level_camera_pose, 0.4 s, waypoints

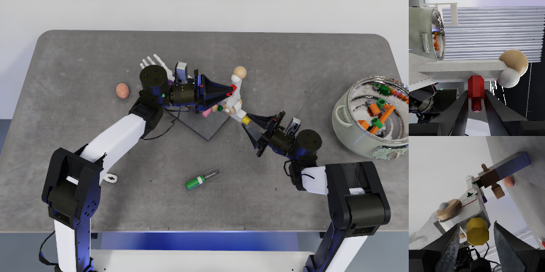R 140 783 421, -79 4 61, -27 87 -40, 33. L 72 649 431, 100 -1 8, -1 -100 -1, 16. Camera 928, 2 90 43, 100 -2 0
R535696355421504561473587460033 L518662358600499508499400499016

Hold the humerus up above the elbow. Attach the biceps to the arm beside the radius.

R536695355421503562473588461034 L518662358600499510499400499000
